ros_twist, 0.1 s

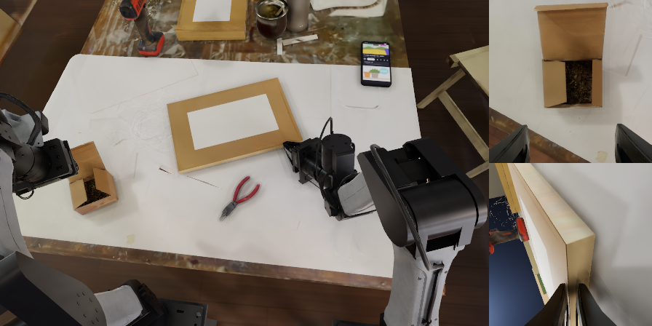R 421 -20 20, 68 61 -41, -40 -16 -90, 9. L 234 428 183, 30 21 -93, 48 -87 -4, 59. Camera 5 -3 721, 45 11 -88, 11 -99 -7

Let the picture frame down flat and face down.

right_twist: {linear: {x: 0.000, y: 0.000, z: 0.000}, angular: {x: 0.00, y: 0.00, z: 0.00}}
right_gripper: {position: 0.007}
left_twist: {linear: {x: 0.000, y: 0.000, z: 0.000}, angular: {x: 0.00, y: 0.00, z: 0.00}}
left_gripper: {position: 0.060}
